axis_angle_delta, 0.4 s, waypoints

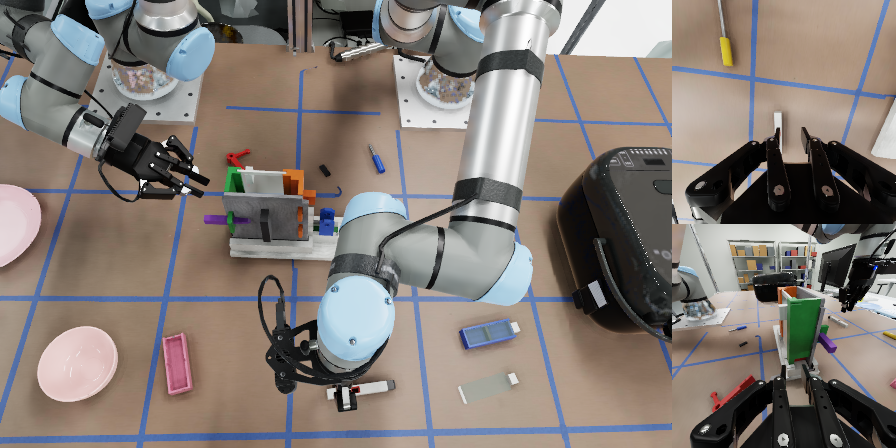R 372 -183 120, 23 85 -47, 97 -26 1, 27. L 705 70 93, 0 0 -100, -99 -11 0, 36. Camera 826 17 823, -47 7 -88, 2 100 7

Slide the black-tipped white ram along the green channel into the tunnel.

right rotation: 0.53 0.45 -0.71 0.1; gripper: 2.7
left position: 2.5 0.5 -2.4; rotation: 0.05 -0.09 1.00 0.6; gripper: 3.6
